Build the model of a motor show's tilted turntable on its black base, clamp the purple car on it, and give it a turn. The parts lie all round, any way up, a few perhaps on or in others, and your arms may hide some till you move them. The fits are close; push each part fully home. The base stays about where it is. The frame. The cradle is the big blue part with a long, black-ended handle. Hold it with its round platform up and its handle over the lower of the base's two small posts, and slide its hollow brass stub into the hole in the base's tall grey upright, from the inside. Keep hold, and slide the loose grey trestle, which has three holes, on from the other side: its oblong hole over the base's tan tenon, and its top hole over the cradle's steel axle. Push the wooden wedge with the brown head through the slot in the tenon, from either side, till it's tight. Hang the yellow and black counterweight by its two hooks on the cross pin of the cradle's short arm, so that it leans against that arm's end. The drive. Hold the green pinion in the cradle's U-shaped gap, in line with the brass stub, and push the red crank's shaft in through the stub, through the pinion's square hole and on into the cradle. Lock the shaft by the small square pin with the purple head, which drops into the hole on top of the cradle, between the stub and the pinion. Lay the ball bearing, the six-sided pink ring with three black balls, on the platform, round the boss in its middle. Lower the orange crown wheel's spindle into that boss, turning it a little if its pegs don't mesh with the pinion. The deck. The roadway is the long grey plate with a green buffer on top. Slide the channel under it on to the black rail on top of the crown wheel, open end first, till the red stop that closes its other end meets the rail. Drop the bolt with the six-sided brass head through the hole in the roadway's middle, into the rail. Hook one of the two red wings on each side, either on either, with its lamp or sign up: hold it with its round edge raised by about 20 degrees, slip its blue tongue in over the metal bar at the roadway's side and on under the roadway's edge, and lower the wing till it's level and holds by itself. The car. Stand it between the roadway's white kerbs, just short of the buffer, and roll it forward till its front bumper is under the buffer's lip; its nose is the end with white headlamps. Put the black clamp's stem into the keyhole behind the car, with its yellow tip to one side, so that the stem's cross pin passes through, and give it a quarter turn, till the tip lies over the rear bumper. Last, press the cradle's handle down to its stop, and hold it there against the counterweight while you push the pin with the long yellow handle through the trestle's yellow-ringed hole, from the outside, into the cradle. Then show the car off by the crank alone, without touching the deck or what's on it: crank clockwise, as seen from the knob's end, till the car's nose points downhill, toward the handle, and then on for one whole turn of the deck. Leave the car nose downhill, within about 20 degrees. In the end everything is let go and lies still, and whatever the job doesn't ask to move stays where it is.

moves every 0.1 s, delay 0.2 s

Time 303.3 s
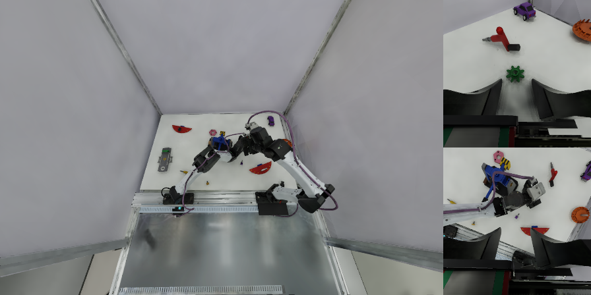C561 R535675347474574562593502535070 L550738394562526574576500436068

L504500510
L503501509
L503501510
L502501509
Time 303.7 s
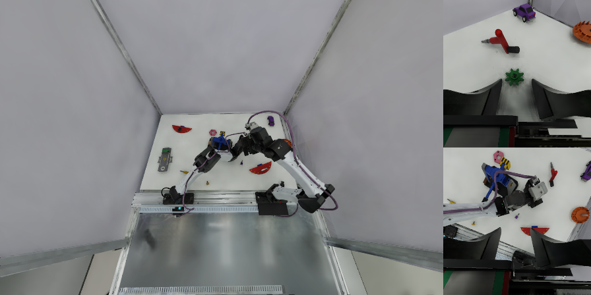C561 R535675347474574562593502535070 L552738395562525574576500436068

L501501508
L500501507499501501490
L500501506499501501490
L500501506498501501493
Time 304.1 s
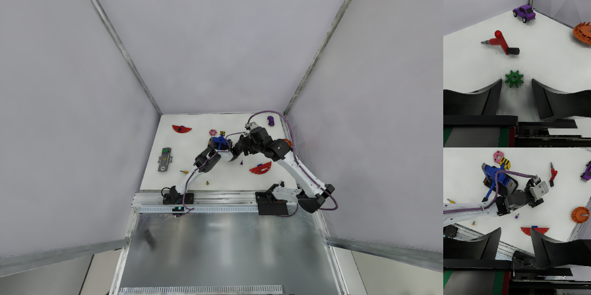C561 R535675347474574562593502535070 L553738396562525574576500436067

L499501506
L500501503
hold
L502501498500501500460
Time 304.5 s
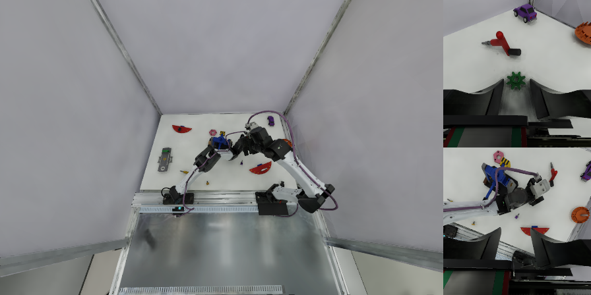C561 R535675347474574562593502535070 L552738398562526574576500435060

L502501498500501500460
L501501498500500500460
L501501498500500500460
L501501498500500500460
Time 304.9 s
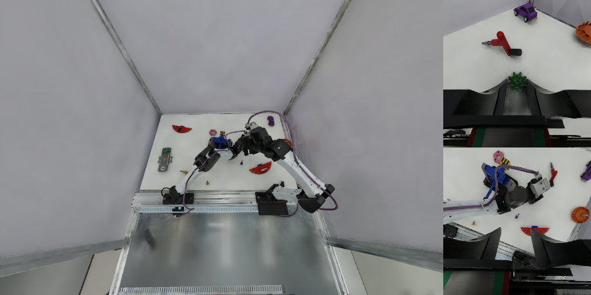C561 R535675347474574562593502535070 L552739398563527573576500435043

L500501499500500500460
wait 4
L500490500
L500481500
L498463499498500499490
L495446499496499499490
L489434497488497497490
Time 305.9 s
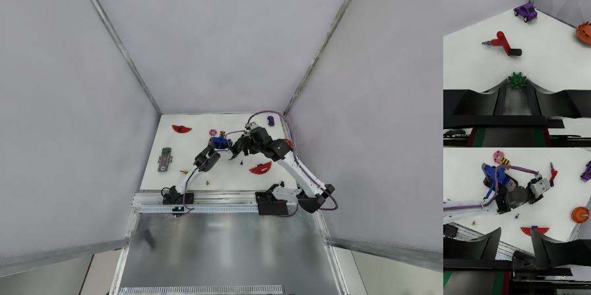C561 R535675347474574562593502535070 L552739398562527573576500435043

L486422496483495492490
L490428499487495490490
L487434500486493488490
L485444499483492489490
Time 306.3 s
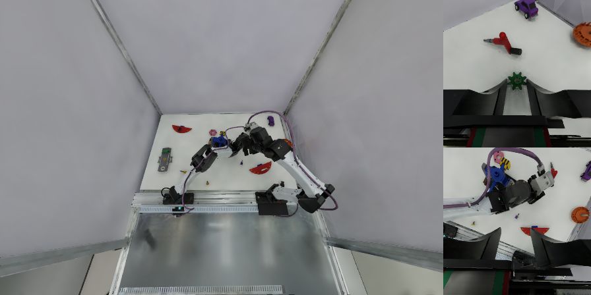C561 R535675347474574562593502535070 L550731396560537571577495437043

L481454494478491489490
L480450494477490488490
L480444495477488487490
L480441495478487486490
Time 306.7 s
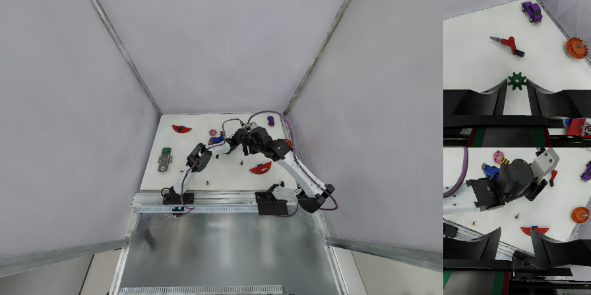C561 R535675347474574562593502535070 L545724395557546568581480445043

L481444494478487486490
L479450491478486487490
L479454490477486488490
L478456490477485489490
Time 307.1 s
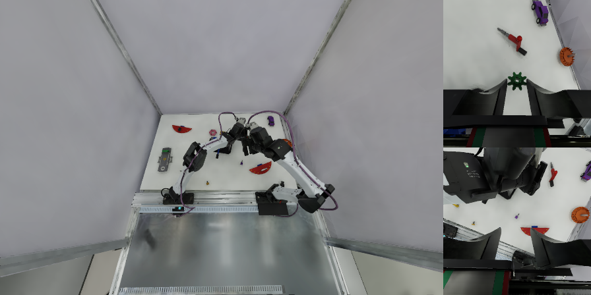C561 R535675347474574562593502535070 L539716395553558562585461464043

L478456490478484489490
L478456490479483489490
L477458489479483489490
L477458488479482489490
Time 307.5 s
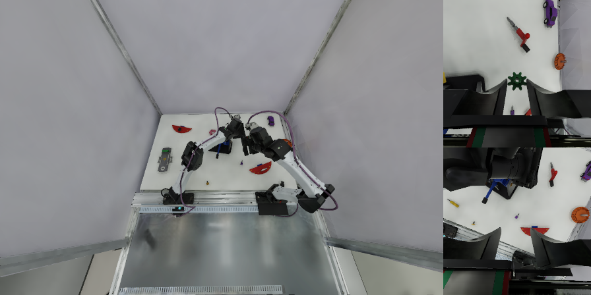C561 R535675347474574562593502535070 L535713394548567556586452484043

L478458489480482490490
L478459489480481490490
L478461489480481491490
L477467488479481491490
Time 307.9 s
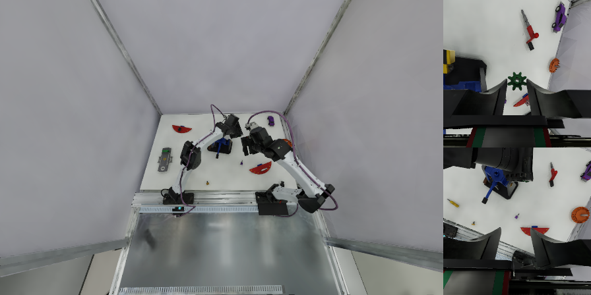C561 R535675347474574562593502535070 L529709393544575549583446509043

L477473487479480493490
L477478487478480494490
L477482487478479495490
L478486488478479495490
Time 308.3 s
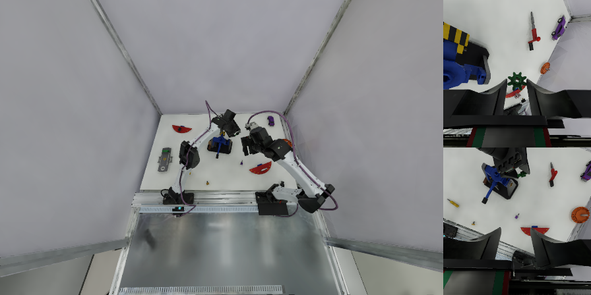C561 R535675347474574562593502535070 L524703392541581543576444533043

L478495488477479496490
L478501487476478497490
L478502487476478498490
L479500487476478498490
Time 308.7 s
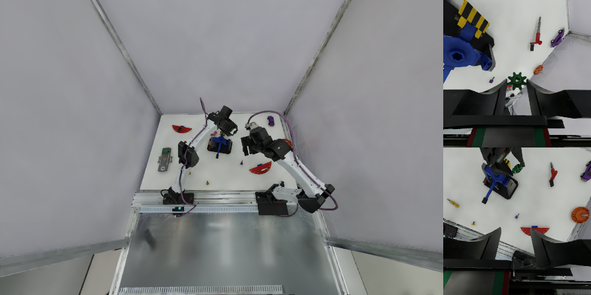C561 R535675347474574562593502535070 L519698390538585536565448556043

L479499488477478498490
L478501488477477498490
L477505487477477499490
L478506487477477499490
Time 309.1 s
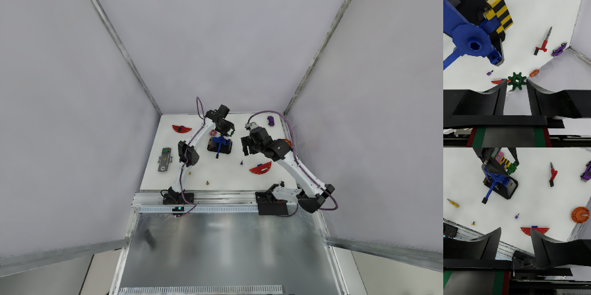C561 R535675347474574562593502535070 L514699389534590526551459576043

L480513487478477500490
L481518487479478500490
L485518488483483501490
L488516488487488501490
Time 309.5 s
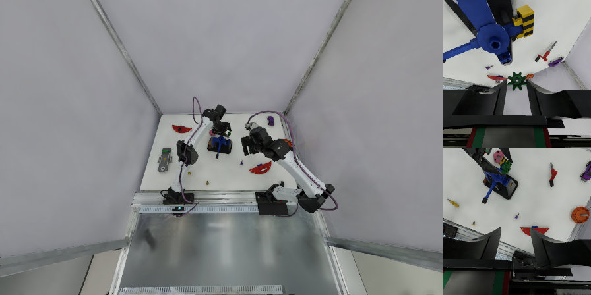C561 R535675347474574562593502535070 L508701388531594517533473590043

L492506492493491499490
L494507492495494499490
L494502494497495499490
L495493496500496498490
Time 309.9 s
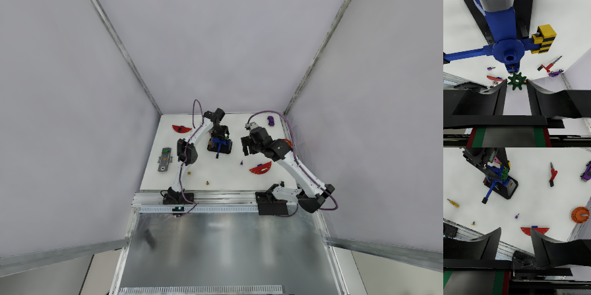C561 R535675347474574562593502535070 L506710386527596507524486596043

L496489497501496497490
L495490496500497498490
L495489496501497498490
L495488496501497498490
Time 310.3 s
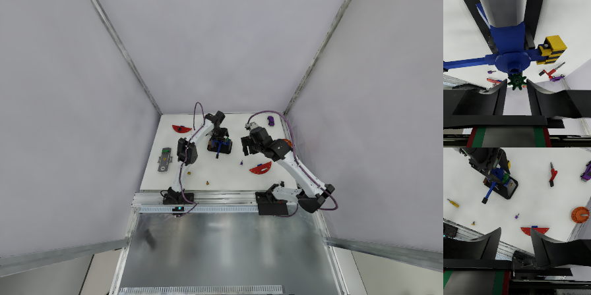C561 R535675347474574562593502535070 L506715386527596506522488597043

L494488495
L494488495
L494488494
L494488494
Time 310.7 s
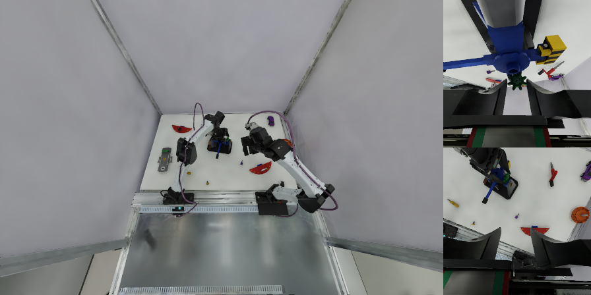C561 R535675347474574562593502535070 L506715386528596507521487597043

L494488494
L495488495
L496489497
L497492498
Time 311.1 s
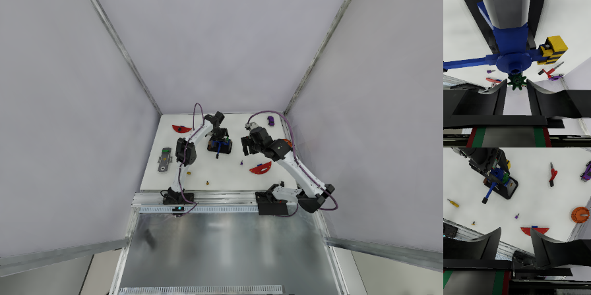C561 R535675347474574562593502535070 L505715385528596507520487597043

L497497497
L498502497
L498504497
L499503498
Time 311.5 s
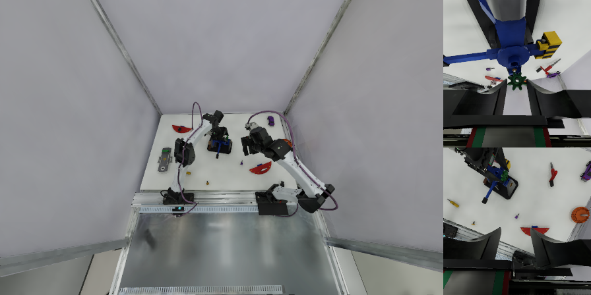C561 R535675347474574562593502535070 L505711385529595509519485597043

L500503499
L500503500
L500502500
L501502501
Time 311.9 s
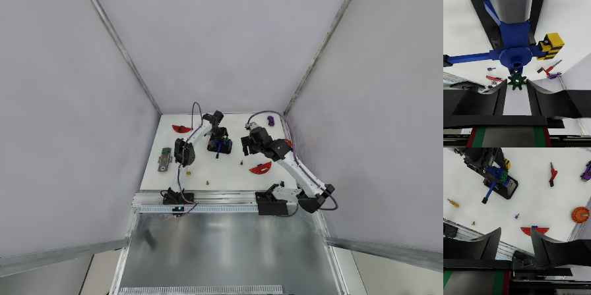C561 R535675347474574562593502535070 L505712385529595508519487597043

L501502500
L500502501
L500502501
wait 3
L500504501
L499506502
L499508502
L498511502500500501490
L499510503
L501507503
L501505504
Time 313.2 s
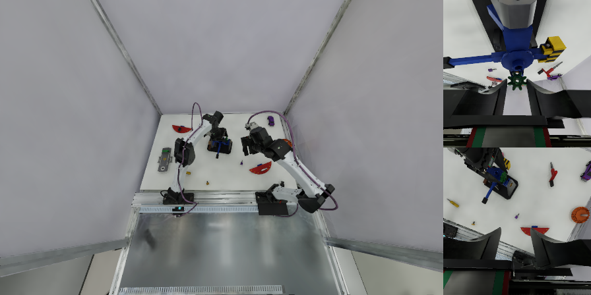C561 R535675347474574562593502535070 L504713384528596506518488598043

L501504504
L501504503
L501504503
L501504503
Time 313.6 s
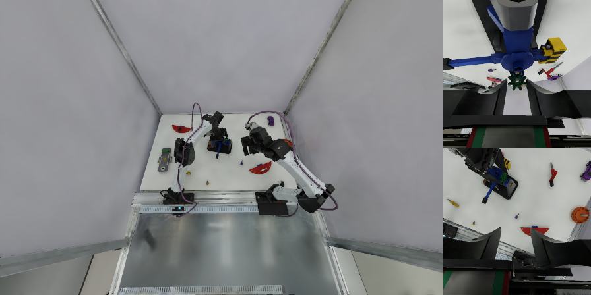C561 R535675347474574562593502535070 L504713384528596507518488598043

L501503502
L501502501
L500502501
L500503500
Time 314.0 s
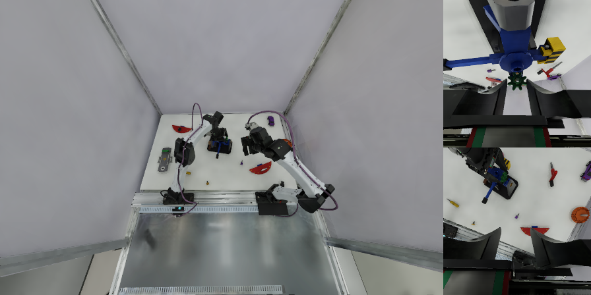C561 R535675347474574562593502535070 L504714385529596508518487597043

L500503500
L500503500
L500503499
L500502499
L499502500
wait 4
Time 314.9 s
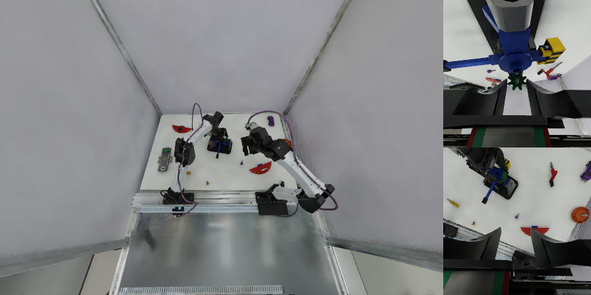C561 R535675347474574562593502535070 L504714385528596508519487597043

hold
L499502500
L499505500500500501490
L501506500
L503505500
L503506500
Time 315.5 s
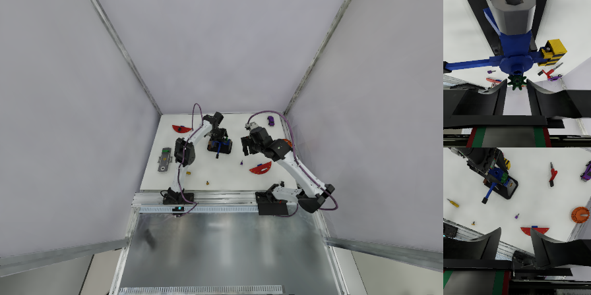C561 R535675347474574562593502535070 L504715385528596507519487597043

L503508500
L502509500
L501511500
L500513499
